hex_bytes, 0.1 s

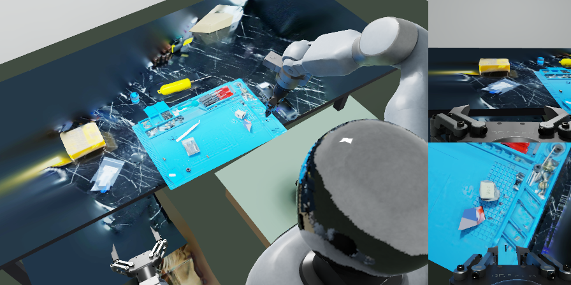R 194 1079 909, -18 98 12, 56 0 83, 25. L -216 1015 428, -42 28 86, 90 -2 44, 103. Camera 1128, 0 81 59, 100 0 0

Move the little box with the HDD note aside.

8777D481680C8157FDB27800800800800800800000
